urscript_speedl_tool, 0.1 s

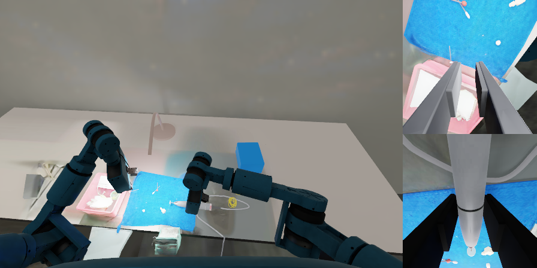R -41 748 374, -14 99 2, -13 0 -99, 26. L -287 657 405, 5 100 2, 36 0 -93, 15. Base. Camera 770, 0 69 73, 100 1 0

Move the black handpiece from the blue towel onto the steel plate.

speedl(in_tool([-0.001, 0.016, -0.024, 0.00, 0.00, 0.00]), a=5) # right
rq_move(255) # right
speedl(in_tool([0.000, 0.000, 0.000, 0.00, 0.00, 0.00]), a=5) # left
rq_move(208) # left
set_base([0.000, 0.000, 0.00])
